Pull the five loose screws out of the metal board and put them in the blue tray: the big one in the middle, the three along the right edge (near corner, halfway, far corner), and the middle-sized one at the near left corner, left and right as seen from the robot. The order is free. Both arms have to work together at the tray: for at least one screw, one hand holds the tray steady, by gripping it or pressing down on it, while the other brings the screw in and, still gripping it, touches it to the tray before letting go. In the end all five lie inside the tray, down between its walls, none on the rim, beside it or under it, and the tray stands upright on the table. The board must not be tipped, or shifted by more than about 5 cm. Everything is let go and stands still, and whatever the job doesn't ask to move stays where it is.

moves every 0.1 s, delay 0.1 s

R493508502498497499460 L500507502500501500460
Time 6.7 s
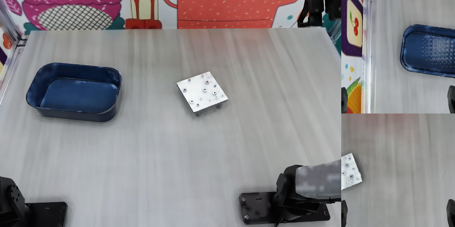C558 R577581355497586551600499507098 L404582345495588547600501509098

R486515503496494498460 L500515504500501500460
R474527506493489497460 L501527507500502499463
R467535509492486495460 L502533508500503499481
R460545511489484494471 L504539508500504499491
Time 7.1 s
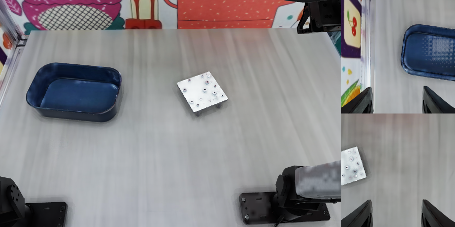C558 R570586356493589546599499516039 L404588348495589546600501509045

R457551511488482493491 L505543509501506498500
R455553512488481492500 L506546510501506498500
R455553511487481491500 L507546510501507497500
R455554511487480491500 L507546510500507497500
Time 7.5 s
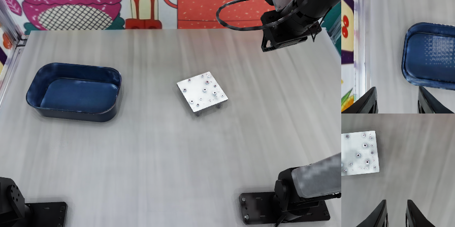C558 R554603359490594531592497538020 L403605353497589546600500506041

R456554511488479491500 L508547511500508497500
R457556510488479492500 L508550513499508497500
R458557509488478492500 L508554513498508497500
R465554508489479493500 L509549512498507497500
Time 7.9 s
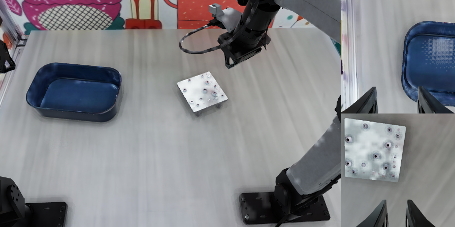C558 R539622363492599514582498558020 L403620358500588548600499502041

R470549508491480494500 L509543510498507497500
R479536508495484496500 L510532508499507497500
R483527509497486497500 L510526506499506497500
R489515509499490499500 L510518504499506498500
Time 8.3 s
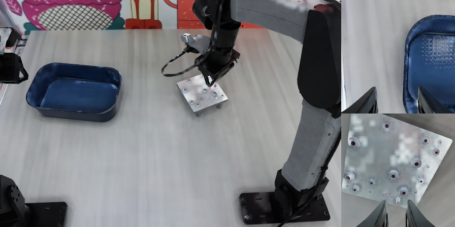C558 R531639363498600499570502571020 L403633362503589546600498499041

R491509509501492499500 L509513503499505498500
R493502509502494500500 L508508502500505498500
R493499509503495501500 L507505501500504498500
R494498508503496501500 L507504500500504498500
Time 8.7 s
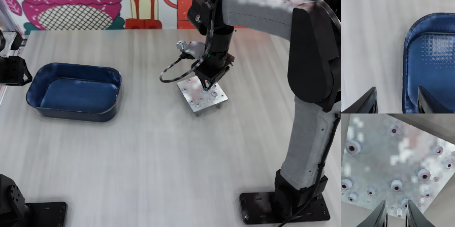C558 R530643363499600496566503575020 L404636363504589546600497497041

R494498508503497501500 L507503499500503499500
R495498507502498500500 L507503499500503499500
R495498507502498500500 L507503499500503499500
R495498506502498500500 L505502500500503499500
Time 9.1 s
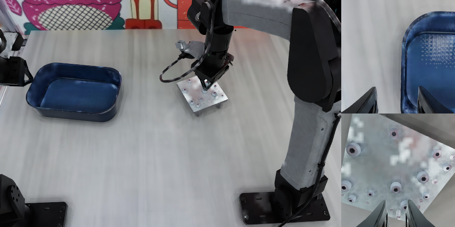C558 R529643364499600497565503576020 L404637363505589545600497496041

R497499503 L504501501
R499499503 L502501501
L501501500
hold
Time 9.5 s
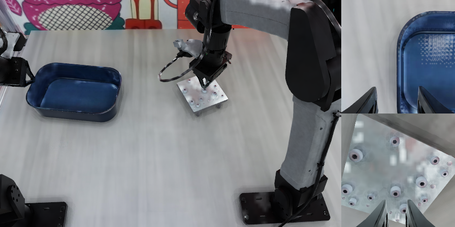C558 R528643365499600498564502577020 L405637363506589546600496494041

hold
hold
R500509497 L501509504
R500517495 L502516507
R502518492 L503516504
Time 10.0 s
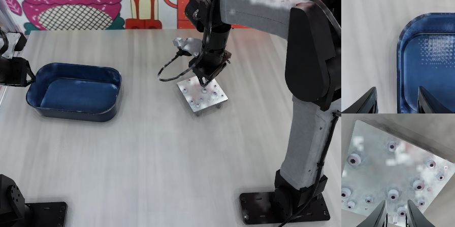C558 R527643367498600501564501577020 L406638364506588547600496493041

R505517487496500498500 L502515503
R504513490497500499500 L500512506
R504512490497500499500 L500512506
R504511490496500498500 L500512504
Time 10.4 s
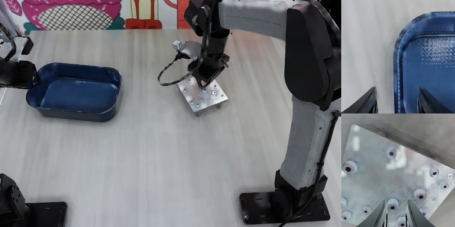C558 R527646366497600502564500577020 L407643366507588546600496492041

R504511490496500498500 L500509504
R504510490497500499500 L499508504
R504510491497500499500 L499508503
R504509490497501499500 L498508503
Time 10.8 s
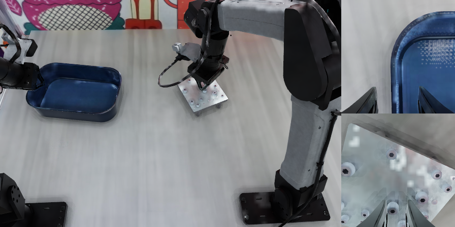C558 R527647366497600501564501577020 L407646368508588546600496491041

R504509491497500499500 L498507502499497500500
R504508490497500499500 L498505501
R504508490497500499500 L498502500
R504507490497500499500 L498501500
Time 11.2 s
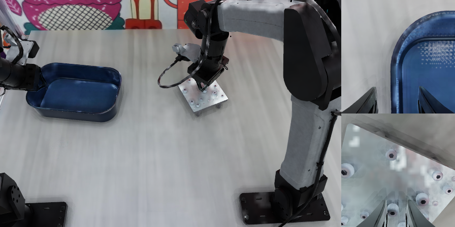C558 R527648366497600501564501577020 L407648369508589546600495492041

R504507490497501499500 L497501500
R503504493 L498501500
R501502496 L498501500
R501501497 L498500500
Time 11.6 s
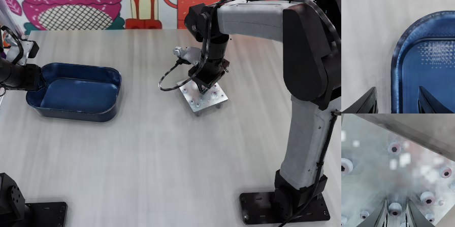C558 R528649365498600500564501577020 L407649369508589546600495493041

R501501497 L498500500
R501501497
R501501497
R501501497
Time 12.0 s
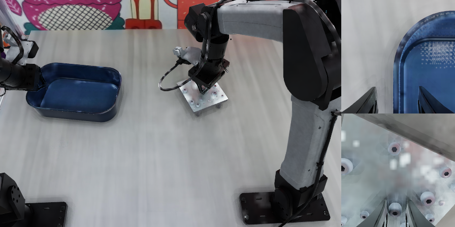C558 R528649365498600500564501577020 L407649369507589545600496494041

R501501497499500500480 L500500500500500500465
R501501497499500500480 L500500500500500500465
R501501497499501500492 L500500500500500500487
R501501497499500499492
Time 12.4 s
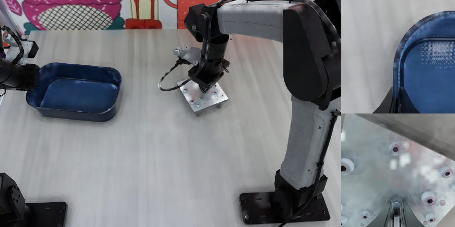C558 R528649365498600500563501577009 L407649369507589545600495494004

R501501497499500499492
R501501497
R499496501
R497490505
R496485506
R495481508
R495478509
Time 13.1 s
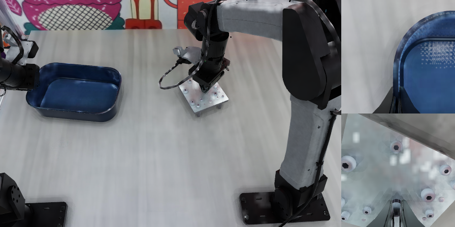C558 R528648364500600497564502577009 L407649369507589545600495494004

R495477508502501502492
R495475508503501502492
R495475508503501502492
R495475509504500502492
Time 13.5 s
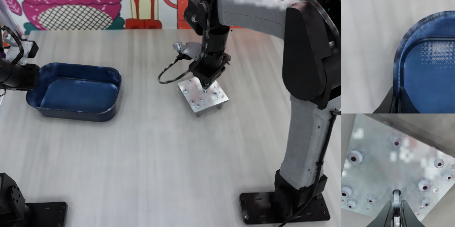C558 R528644364500600496564503577009 L407649369507589545600495494004

R495476509504500502492
R495476509504500502492
R495477509504501502492
R495477509505501503492
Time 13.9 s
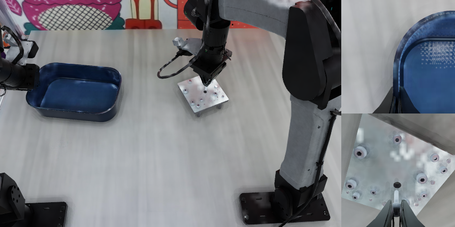C558 R528640364501600495564503577009 L407649369507589545600495494004

R496478508505501503492
R496480507504500502492
R496480508505500502492
R496482508505501503492
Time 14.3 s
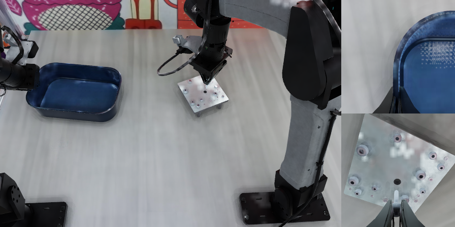C558 R528639364501600495564503577009 L407649369507589545600495494004

R496484507505501503492
R496484507505500503492
R496484507504500502492
R496484507504501502492
R497488505504501502492
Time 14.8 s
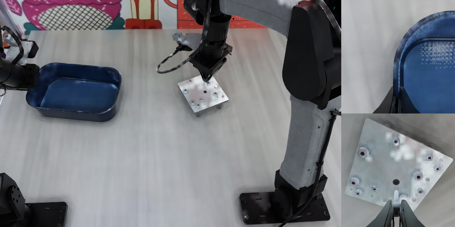C558 R527637365500600497563503577009 L407649369507589545600495494004

R499494501
hold
hold
R500502499
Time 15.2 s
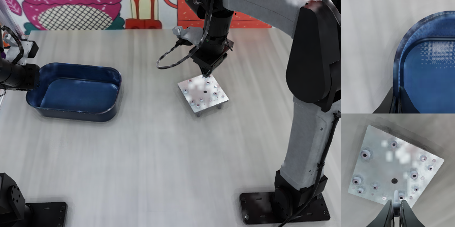C558 R527634366498600500564501577009 L407649369507589545600495494004

R500502499
R500502500
R500502500
R501502500
R501502499
R501502499
R501502499
R501502499
R501502499
R501502499
R501502499
R501502499
R501502499
R501502499
R489502499500498501492
R477502499501496502492
R458502500504493503492
R443502504506491505492
R428501507508490507492
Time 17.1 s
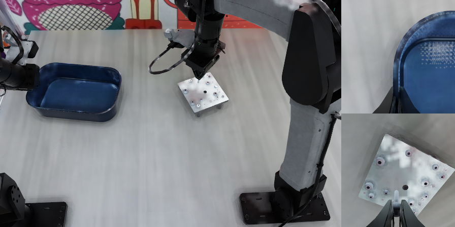C558 R520634365497600501559500581009 L407649369507589545600495494004

R421500507508490508492
R417500506509489509492
R416501506509489509492
R417501506508489508492
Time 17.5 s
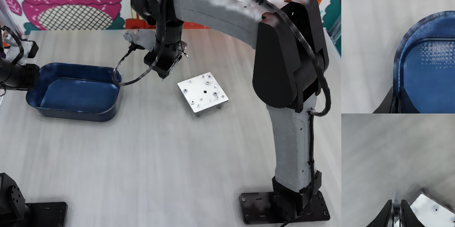C558 R494634365489599510546496588009 L407649369507589545600495494004

R417501506508489508492
R419508506509489508492
R422515504509489508492
R444532503508489507492
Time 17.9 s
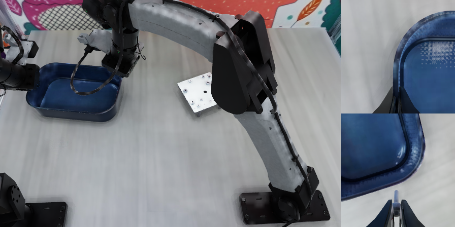C558 R466635366477596516534492594009 L407649369507589545600495494004

R465546504508490506492
R489547502505492502492
R503544499503493499492
R503526501503494500492
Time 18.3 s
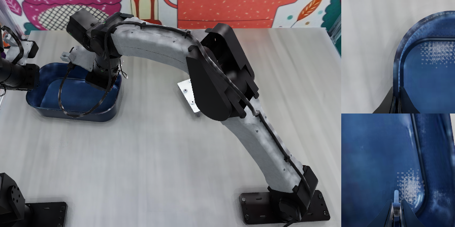C558 R454649366468592521526487596009 L407649369507589545600495494004

R502514501502495500492
R503507501501497499492
R503507501
R504507501
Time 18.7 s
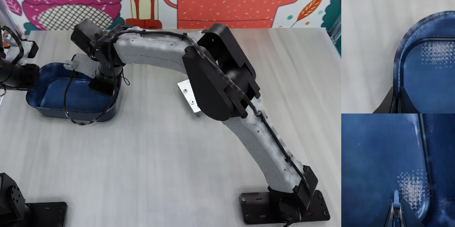C558 R454653366466591522523485596009 L407649369507589545600495494004

R504507501
R504507501
R504507500
R503506500
R503506499
